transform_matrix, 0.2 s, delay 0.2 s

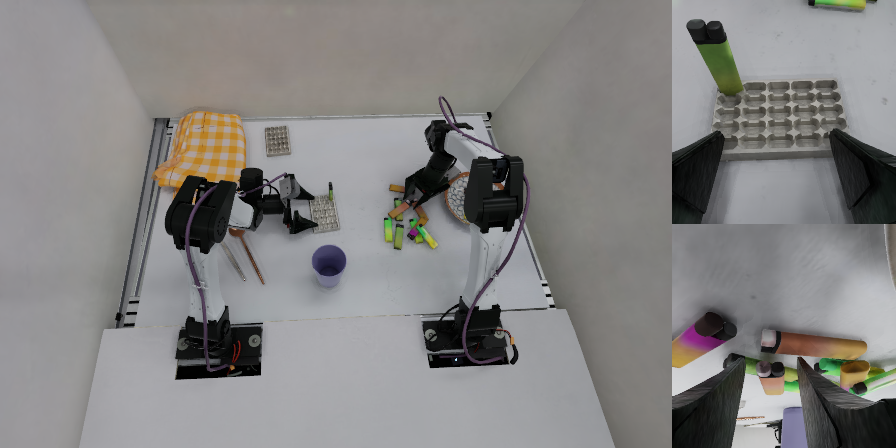R 392 -227 21, -11 15 -98, -83 -56 0, 40. L 364 74 27, 11 -98 -18, -99 -11 0, 90. Camera -153 38 917, 47 -3 -88, -4 -100 2
right matrix: 0.553 -0.826 -0.108 0.392 -0.812 -0.564 0.153 -0.227 -0.187 0.003 -0.982 0.021; gripper: 0.040
left matrix: 0.017 -0.994 0.108 0.364 -0.176 -0.110 -0.978 0.074 0.984 -0.002 -0.177 0.027; gripper: 0.090

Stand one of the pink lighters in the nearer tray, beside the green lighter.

right matrix: 0.556 -0.824 -0.104 0.393 -0.810 -0.566 0.153 -0.227 -0.185 0.000 -0.983 0.021; gripper: 0.008
left matrix: 0.044 -0.993 0.112 0.360 -0.195 -0.119 -0.974 0.076 0.980 0.021 -0.199 0.017
